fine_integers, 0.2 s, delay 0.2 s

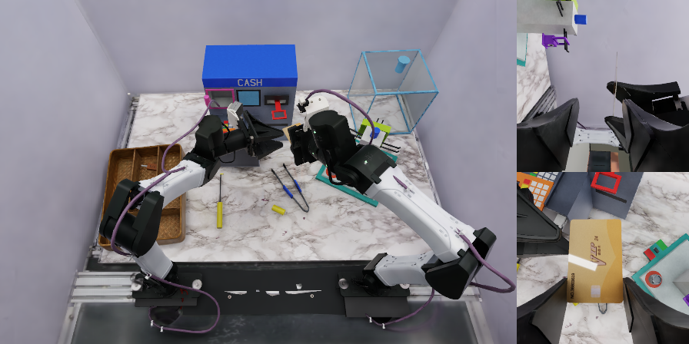R 307 -87 308, 80 32 -50, 39 -92 3, 54. L 343 -21 282, 38 -92 -3, 4 -1 100, 45. Camera -160 21 979, 49 1 -87, 0 -100 -1
30728,-8720,30771,-25312,-5376,-14643,5353,34304,-2084,28239,15670,3394,2793,4465

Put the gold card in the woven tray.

30728,-8720,30769,-25305,-5397,-14613,4852,35109,-4052,29875,15321,3166,2990,4484
